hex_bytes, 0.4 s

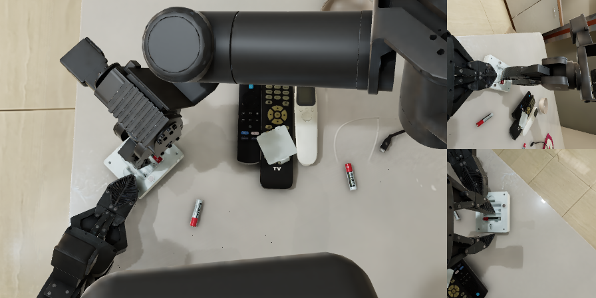R -81 831 160, -2 100 -1, 70 2 71, 47. L -124 825 93, 37 45 82, 89 8 -44, 0. Camera 869, 2 98 18, 100 -2 0

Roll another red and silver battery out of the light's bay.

7F37F987B7FA7FF8028E3800800800800800800FFF
